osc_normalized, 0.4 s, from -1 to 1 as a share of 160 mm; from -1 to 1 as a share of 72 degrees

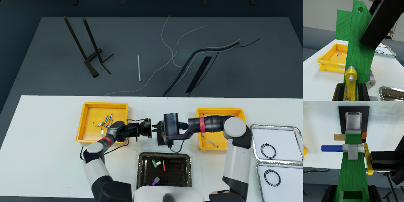R 393 -8 277, 36 3 -93, -10 100 0, 36. L 401 33 211, 10 -99 0, -99 -10 13, 13. Camera 30 56 1309, 45 3 -89, 3 -100 -2

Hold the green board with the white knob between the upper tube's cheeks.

[-0.028, -0.007, 0.067, 0.000, 0.000, 0.000, -1.00, -0.027, 0.052, 0.000, 0.011, -0.014, -0.004, -0.15]
